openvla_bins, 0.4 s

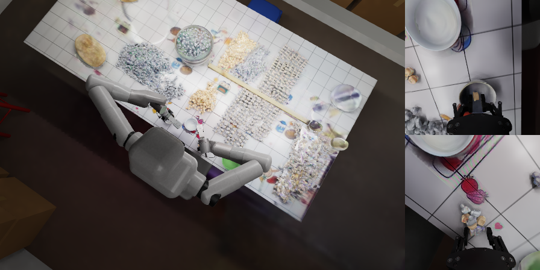R 7 94 1279, -2 12 99, 98 -20 4, 40. L -241 -126 1296, 6 17 98, -65 75 -9, 18. Camera 1303, 0 -13 -99

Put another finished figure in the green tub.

128 129 132 128 128 128 148 128 128 128 128 128 128 64
